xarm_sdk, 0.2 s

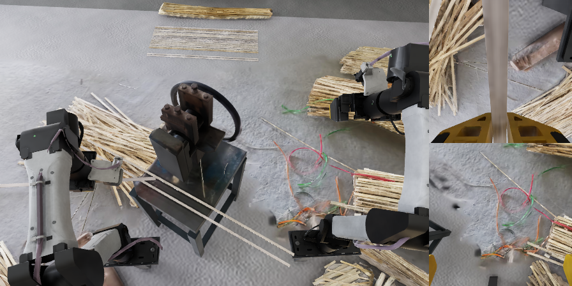R 274 -353 597, 49 -1 -87, -1 -100 1, 94. L 153 367 483, 6 11 -99, -100 -1 -6, 9. Camera -136 40 1144, 52 -2 -86, -4 -100 0
right.set_servo_cartesian([274.4, -352.7, 596.5, 179.6, -29.3, -0.3])
right.set_gripper_position(850)
left.set_servo_cartesian([153.4, 366.5, 483.4, -176.5, 6.2, -89.1])
left.set_gripper_position(80)

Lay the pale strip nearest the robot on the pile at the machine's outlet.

right.set_servo_cartesian([274.5, -352.7, 596.6, 179.6, -29.3, -0.3])
left.set_servo_cartesian([193.9, 427.8, 490.5, -180.3, 8.6, -88.6])
left.set_gripper_position(41)
